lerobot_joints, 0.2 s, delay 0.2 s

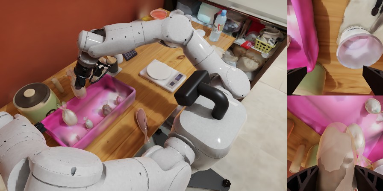R joints 29 -89 -32 -60 -53 -52 -4, 555 137 243, 31 39 -87, -77 64 1, 39. L joints 108 54 -80 -94 35 -38 2, 480 427 206, 42 4 -91, -9 100 0, 89. Camera -28 321 868, 39 -45 -81, -76 -65 0
{"right_j1.pos": 28.9, "right_j2.pos": -89.3, "right_j3.pos": -31.9, "right_j4.pos": -59.6, "right_j5.pos": -52.9, "right_j6.pos": -52.4, "right_j7.pos": -4.3, "right_grip.pos": 44, "left_j1.pos": 107.6, "left_j2.pos": 54.4, "left_j3.pos": -80.3, "left_j4.pos": -94.3, "left_j5.pos": 34.9, "left_j6.pos": -37.6, "left_j7.pos": 1.6, "left_grip.pos": 99}

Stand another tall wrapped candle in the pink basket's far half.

{"right_j1.pos": 28.5, "right_j2.pos": -89.8, "right_j3.pos": -35.1, "right_j4.pos": -61.4, "right_j5.pos": -51.1, "right_j6.pos": -48.6, "right_j7.pos": -4.2, "right_grip.pos": 32, "left_j1.pos": 107.6, "left_j2.pos": 54.4, "left_j3.pos": -80.3, "left_j4.pos": -94.3, "left_j5.pos": 34.9, "left_j6.pos": -37.6, "left_j7.pos": 1.6, "left_grip.pos": 100}
